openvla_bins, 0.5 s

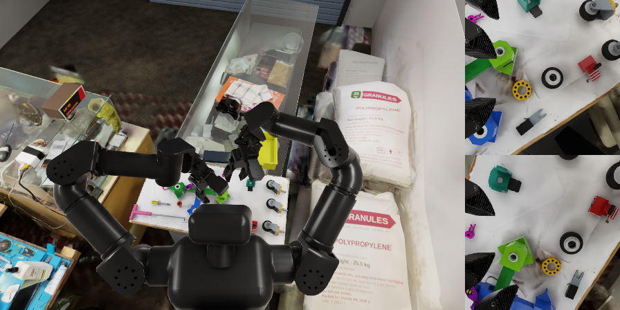R 8 92 1117, -23 62 75, -93 10 -36, 47. L -80 152 1074, 20 56 80, -65 69 -32, 51. Camera 1091, 3 -55 -84

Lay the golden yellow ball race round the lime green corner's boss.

141 116 128 105 175 178 116 140 150 130 139 137 184 135
